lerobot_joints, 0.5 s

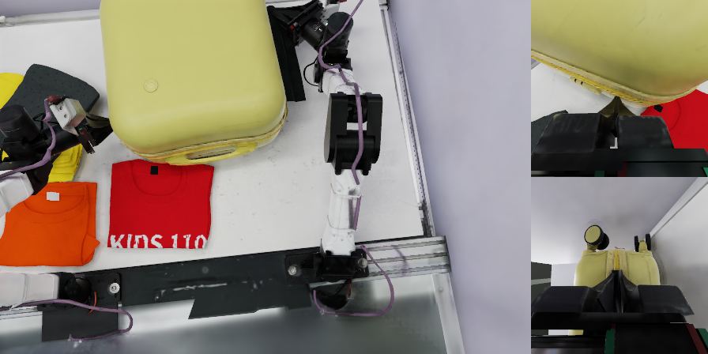R joints -7 145 98 42 -42 87, 634 -237 120, 81 58 -5, -4 -3 -100, 8. L joints -1 97 45 23 58 23, 386 168 111, 46 -85 -26, -87 -49 3, 0. Camera 66 -159 885, 20 -2 -98, -10 -100 0
{"right_j1.pos": -6.9, "right_j2.pos": 144.5, "right_j3.pos": 97.8, "right_j4.pos": 42.1, "right_j5.pos": -42.2, "right_j6.pos": 86.9, "right_grip.pos": 9, "left_j1.pos": -0.7, "left_j2.pos": 96.7, "left_j3.pos": 44.6, "left_j4.pos": 23.3, "left_j5.pos": 57.7, "left_j6.pos": 22.6, "left_grip.pos": 0}

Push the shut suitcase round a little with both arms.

{"right_j1.pos": -12.5, "right_j2.pos": 138.3, "right_j3.pos": 103.4, "right_j4.pos": 0.2, "right_j5.pos": -48.6, "right_j6.pos": 52.4, "right_grip.pos": 62, "left_j1.pos": -0.9, "left_j2.pos": 97.0, "left_j3.pos": 44.8, "left_j4.pos": 24.6, "left_j5.pos": 56.9, "left_j6.pos": 22.2, "left_grip.pos": 0}
